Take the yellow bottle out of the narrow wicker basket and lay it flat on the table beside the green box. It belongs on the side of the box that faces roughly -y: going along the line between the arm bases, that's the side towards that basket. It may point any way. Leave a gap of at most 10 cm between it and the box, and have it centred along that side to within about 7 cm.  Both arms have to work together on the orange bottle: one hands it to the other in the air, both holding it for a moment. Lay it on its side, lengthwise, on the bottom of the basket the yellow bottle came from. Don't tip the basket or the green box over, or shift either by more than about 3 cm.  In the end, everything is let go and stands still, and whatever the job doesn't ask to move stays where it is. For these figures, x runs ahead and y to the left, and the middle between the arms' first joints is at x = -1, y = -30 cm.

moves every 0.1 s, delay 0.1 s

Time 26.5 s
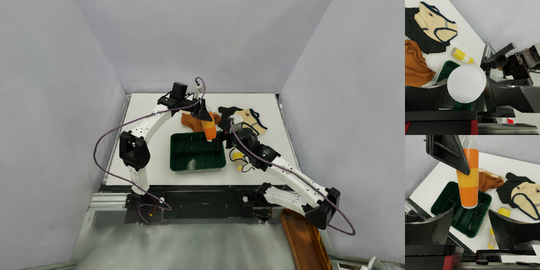C559 R524679356445538574583517553090 L513674379593536506529435430058

R498491502504499502500
R499494501
R499497500
hold
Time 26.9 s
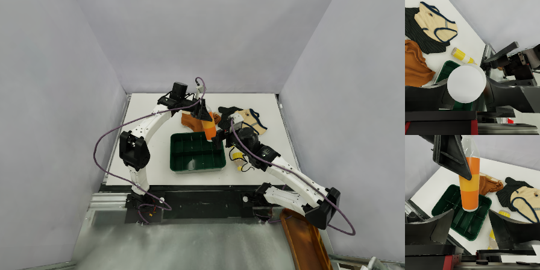C559 R524677357444534575582517554090 L513674379593536506529435430058

hold
hold
hold
hold
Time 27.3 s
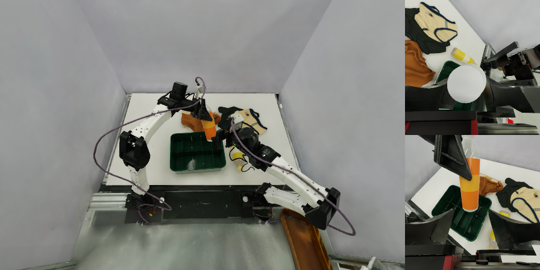C559 R524676357443533576582517554090 L513673379593536506529435430058

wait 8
R495504505
R489508510499499499500
R482512518
R476513524500499498500
R481505520
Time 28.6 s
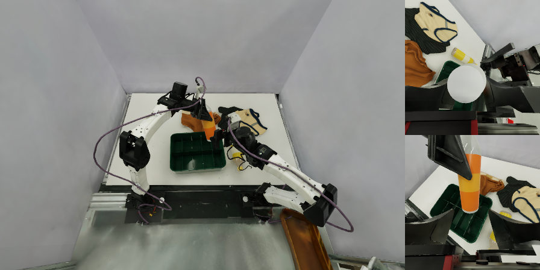C559 R521681359444537574583516554090 L513673379593536506529435430058

R482498520504499502500
R484490520505499503500
R483489521506499504500
R485491521504500503500
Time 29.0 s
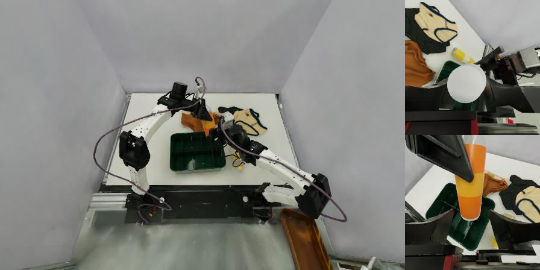C559 R517686363444540573582515555090 L513673379593536506529435430058

R487487520505500504500
R488483518506500504500
R488480518506500504500
R490479515506500504500
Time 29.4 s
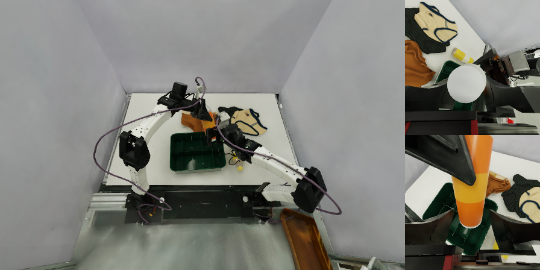C559 R514690366444541572582515555090 L513673379593536506529435430058

R491479516506501504500
R491481516506501504500
R491482517505501504500
R492482516505501504500
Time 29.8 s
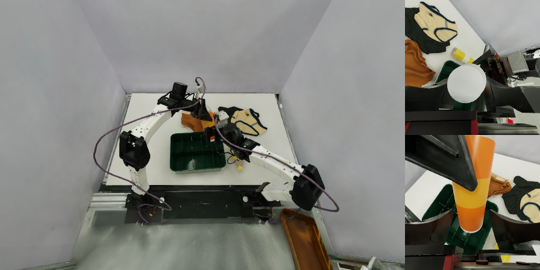C559 R512690367444540572582515555090 L513673379593536506530435430058

R494480514505501504500
R495478511506500504500
R495478511505500504500
R495478510505500504500
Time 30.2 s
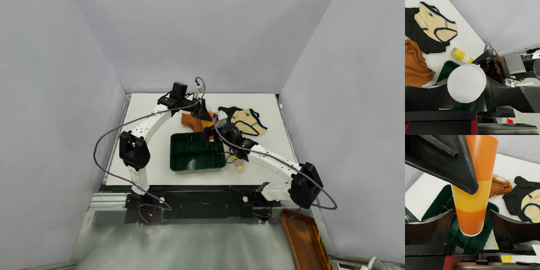C559 R511691368444540572582515556090 L513673379593536506530435430058

R496479510505501503500
R497482510504501503460
R499489507503501502460
R501498504501501500460
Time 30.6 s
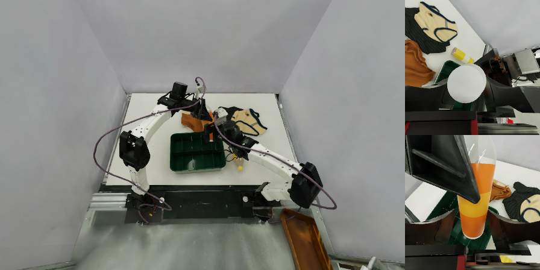C559 R510686370443536574581515556069 L513673379593536506530435430058

R498498500500500500480
R498499500500500500481
R499498500500500500481
hold
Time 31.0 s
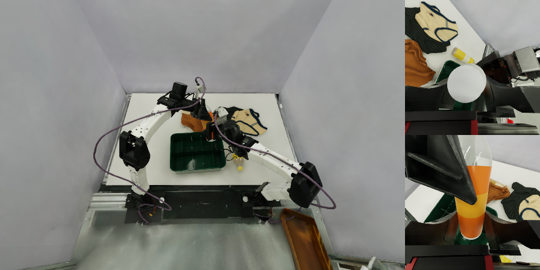C559 R510686371443535574582515556057 L513674379593536506530435430058

hold
hold
hold
hold
hold
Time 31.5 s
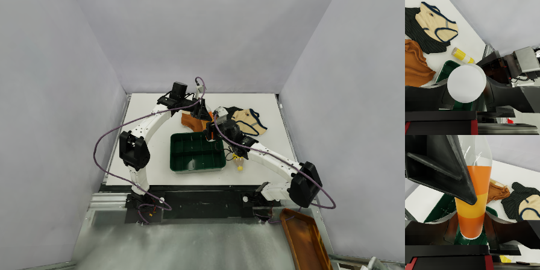C559 R510686371443536574582515555057 L513674379593536506530435430058

L500500499500500499535
L500500499500500499535
L490496499500500499530
R501503499 L479493498
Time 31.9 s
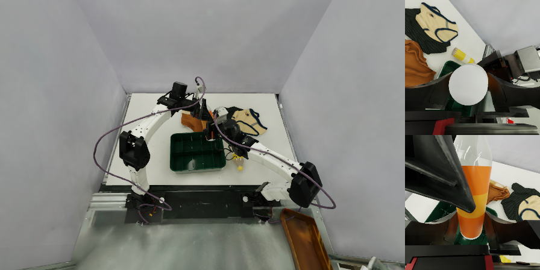C559 R510685371443535574582515556057 L513673379593536506530435430090

R501504499 L466488499501499501500
R501504499 L455484500502497502500
R513503496499502501490 L457481505505493505500
R525502493498503502490 L466478507508491506500
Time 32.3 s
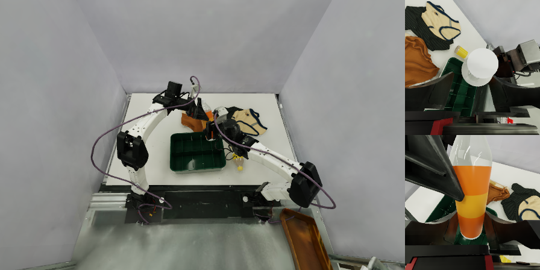C559 R510684371443535574582515556057 L506673381592537508532435431091

R539500490495507504490 L474480511510489507500
R548501488492511506490 L477485513510487509500
R538507488490509505490 L480490513508488508500
R538516487486511506490 L475490513507487508500
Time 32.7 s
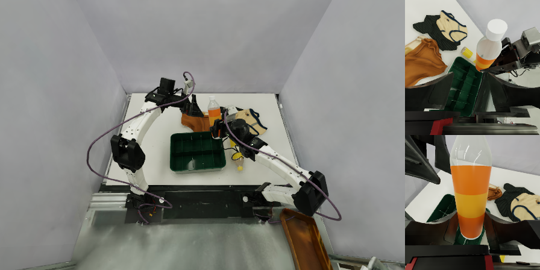C559 R520678371447530580585519549057 L500669384589541518541442429091

R540523487483513507490 L470489512507485509500
R534526487483511506490 L472489509506487507500
R536522486484513508490 L464488500506486507500
R536520485483514509490 L457490491504485507500
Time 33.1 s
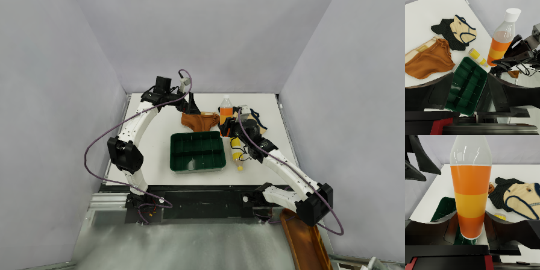C559 R532677371456532584589529536057 L494667387584545530551449431091

R531522486484512507490 L461496489502487507500
R534523485484513508490 L458500485500486507500
R534523483484514509490 L458504484499486508500
R529523485485512508490 L463512485497488507500
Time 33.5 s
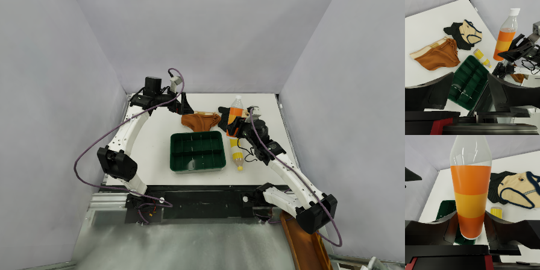C559 R542676369464535587590539521057 L484663384579546541561454435091

R531523483484514509490 L460512483497487508500
R531525481483514510490 L459512480498487508500
R527525483484513508490 L464513482497488507500
R529522481485514509490 L462513479497487507500
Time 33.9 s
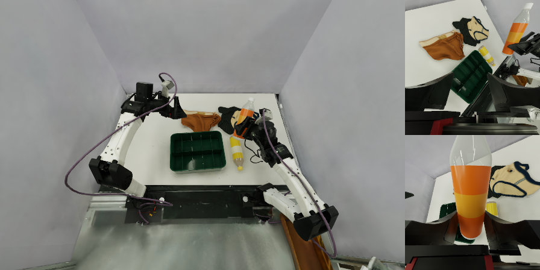C559 R552677367475539588588548504057 L475664378572550548570456443091

R528521480485515511490 L461514478497487507500
R525520482486513509490 L466517481496488507500
R527518481487515510490 L464519477496487507500
R525517479487515511490 L464520476497487508500
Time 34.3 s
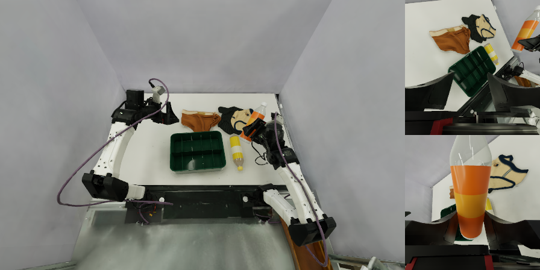C559 R562678364485545588583554486057 L466665372564553556577459451091

R521515481488512510490 L468521479496488507500
R525514479488515511490 L467521477496487507500
R525514477487516513490 L467523476496487507500
R528512473487519514490 L467528475495487507500
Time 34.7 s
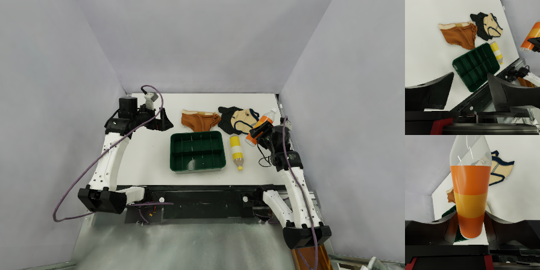C559 R571681360495550586575559470057 L458668365556556561583462459091

R528510471488521515490 L469526476495487507500
R525510469488521516490 L479519485496491506500
R523512469487521516490 L486516493496494505500
R522513468487522516490 L490514498495496503500
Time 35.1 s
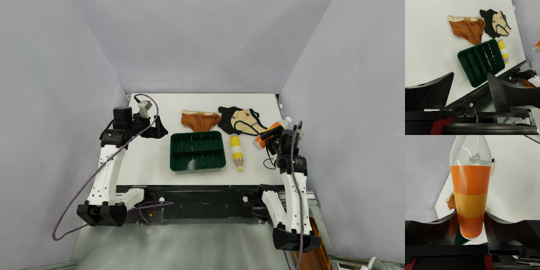C559 R582681354509556582559564450057 L452672358548558566588465467091

R519514468487522517490 L491514500495497503500
R517516467487522517490 L492514499495497503500
R515515466488522517490 L492514499495497503500
R512514465489522517490 L494513500495498502500
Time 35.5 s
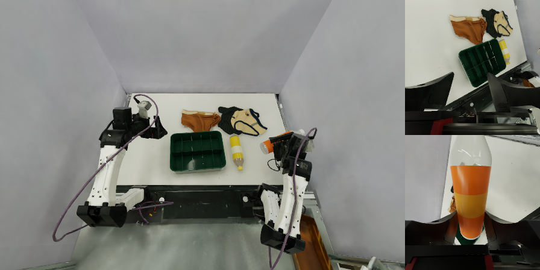C559 R592683346523565572533564431057 L451673358546559566589466469091

R510513465489522517490 L495510500496498501500
R508513466489522517490 L498505500
R506513466489522517490
R505514466490522517490
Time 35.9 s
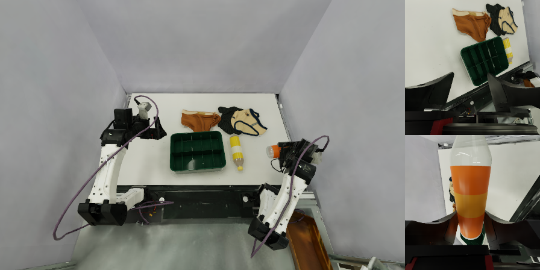C559 R598684338531572562511562423057 L449675358544563564590466472091

R504515466489522517490 L501498500
R503515467490523518490 L501498500
R501514468490522518490 L501498500
R501514467490523518490 L501498500
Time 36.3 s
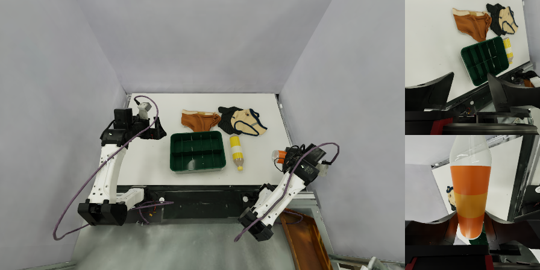C559 R604686330538579549485557419057 L449676358544563564590466472091

R500514467490523518490 L501498500
R500513467490523517490 L501498500
R500512467491523517490 L501498500
R501513465491523516490 L501498500
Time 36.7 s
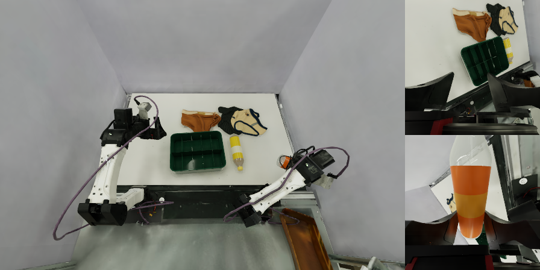C559 R609688320540586531456548424057 L449676358544563564590466472091

R503513463490524516490 L501498500
R504515461489523515490 L501498500
R505515459488521515490 L501498500
R505517456488520514490 L501498500
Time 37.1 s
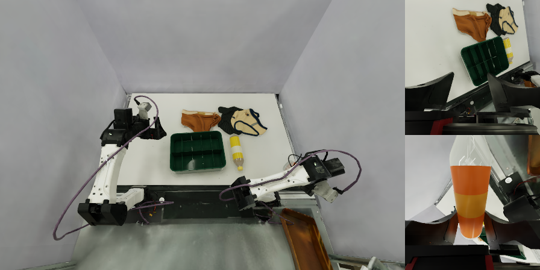C559 R614690311539591516435539435057 L449676358544563564590466472091

R504518454488519514490 L501498500
R499516463491513512490
R498516463491511511490
R498517462492511511490
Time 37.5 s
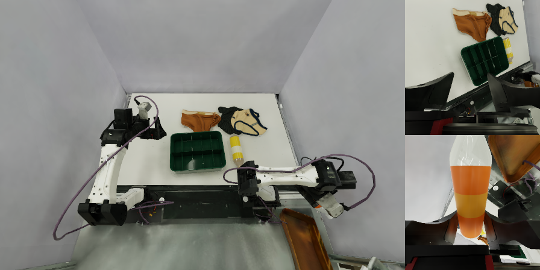C559 R619693298533594499419528449057 L449676358544563564590466472091

R498518461492511511490
R497520459492511512490
R495522458492511512490
R494523456492512512490
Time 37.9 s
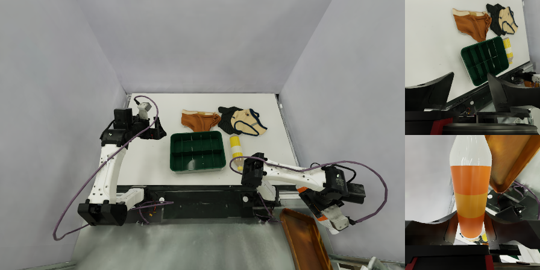C559 R623696286529595488411522460057 L449675358544563565590466472091

R491520469495508511490
R489521469496507512490
R487521467496508512490
R486522459495511512490
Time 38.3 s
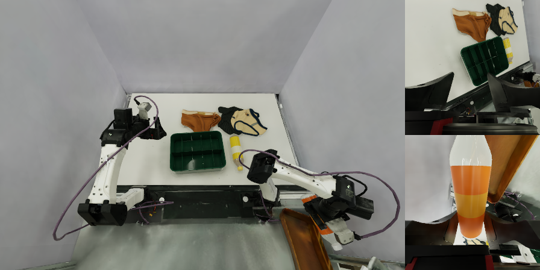C559 R625699274522595479406515470057 L449675358544563565590466472091

R485521469497508511490
R486521472498507511490
R485520475498506511490
R484520474498506511490
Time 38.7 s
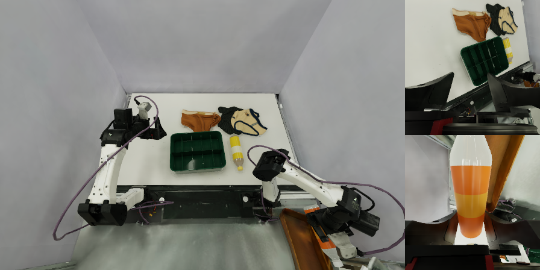C559 R625702262516595472403511480057 L449675358544562565590466472091

R484519478499506511490
R485516486500504509490
R485515491501503509490
R484515493501502509490
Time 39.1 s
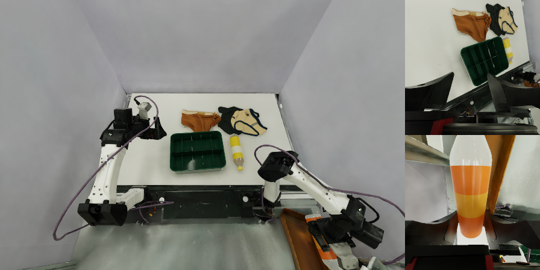C559 R625704254512594467401508486057 L449675358544562565590466472091

R484515494502502509490
R484515495502502509490
R484515496503502509490
R484514497503502509490
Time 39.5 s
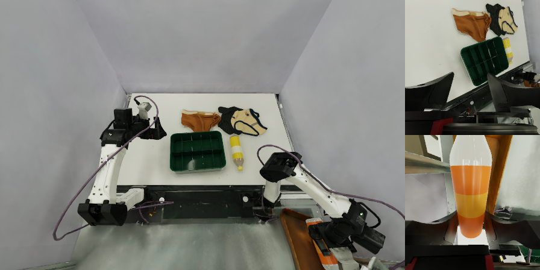C559 R625705250510593465401506489057 L449675358544562565590466472091

R484514497503503509490
R485513500503502508490
R485511503503501508490
R486510505503501507490
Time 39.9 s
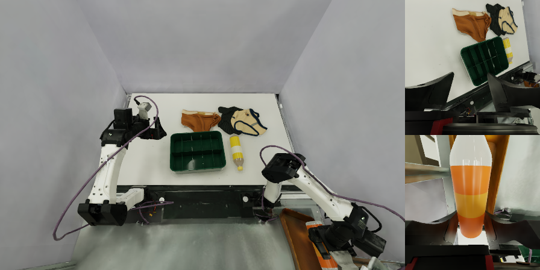C559 R624706248508593464401505491057 L449675358544562565590466472091

R485510506503500507490
R485510506504500507490
R485510507504500508490
R486510507504500507490
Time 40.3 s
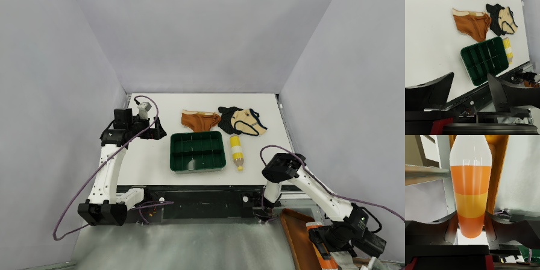C559 R624706247508593464401505491057 L449675358544562565590466472091

R488510508504500506490
R491507507503500505490
R495503504502500503490
R498500502
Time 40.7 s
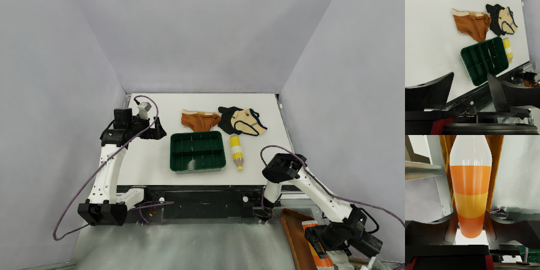C559 R621709249502594466400499491057 L449675358544562565590466472091

hold
hold
R502499499
R502499499
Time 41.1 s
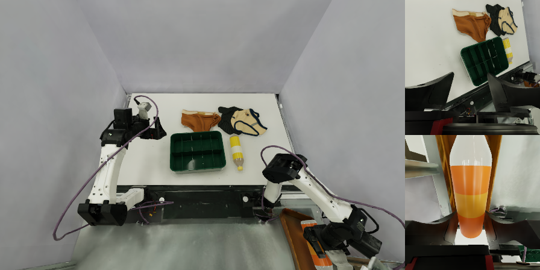C559 R620709249501594467400498491057 L449675358544562565590466471091

R502499499
R502499499
R502499499
R502499499
R502499499
R502499499
R502499499
R501499499
R501499499
R501499499
R502499499
R502506499
R502513498
R501523499
R499531501
R499535501
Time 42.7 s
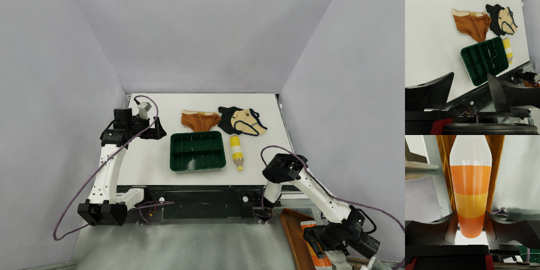C559 R621712249502594467400499491057 L449675358544562565590466471091

R501535499
R502534498
R502533498
R502529498
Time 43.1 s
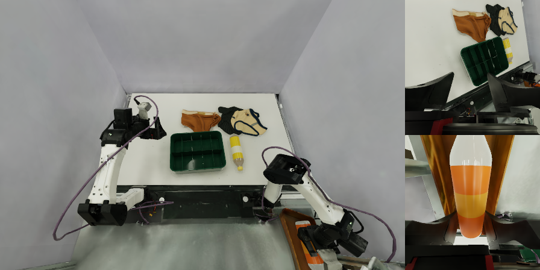C559 R620722249501595468400498491057 L449675358544562565590466471091

R502526498
R502522498
R501520499
R500517500
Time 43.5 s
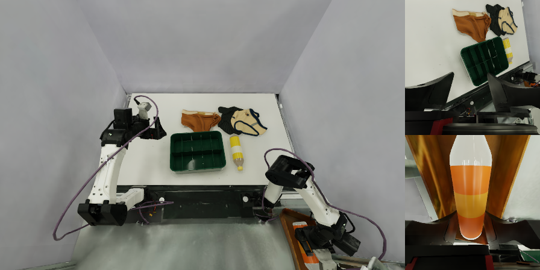C559 R621729249501594467400498491057 L449675358544562565590466471091

R499515501
R499511501
R498508502
R497506502
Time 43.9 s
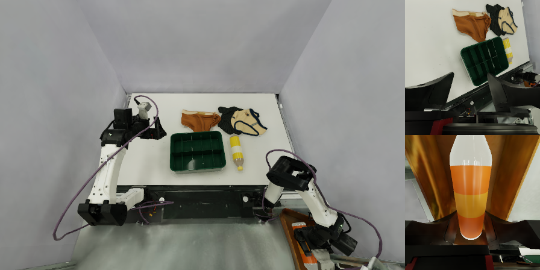C559 R621732248502594466400499491057 L449675358544562565590466471091

R496506503
R496506504501501501522
R496506505502500501522
R496505504501500501520
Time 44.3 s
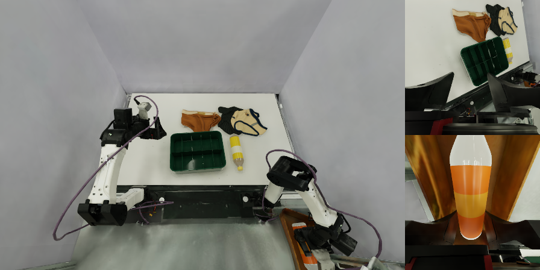C559 R621733248503594466400500491067 L449675358544562565590466471091

R498503502
R499501501
hold
hold
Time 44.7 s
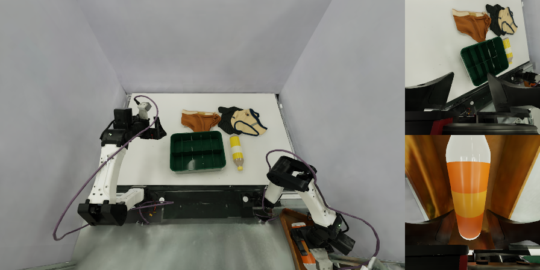C559 R620734249502594467400499491078 L449675358544562565590466471091

R500495500
R500490500
R500482500
R501475500
R503464498
R504457496
R502453498
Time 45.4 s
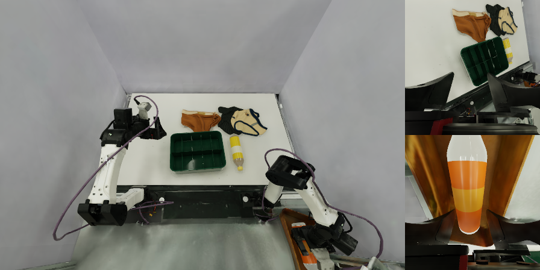C559 R620729249501594467400498491078 L449675358544562565590466471091

R500452500
R498453502
R497455503
R496460504
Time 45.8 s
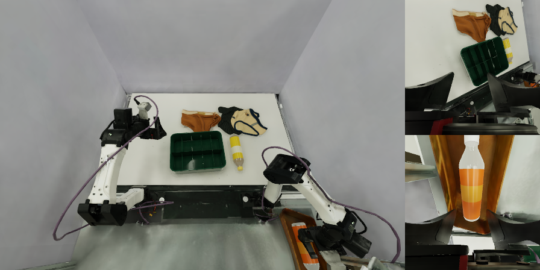C559 R622717248503594466400500491078 L449675358544562565590466471091

R496463505
R496473504
R496481504
R497487503
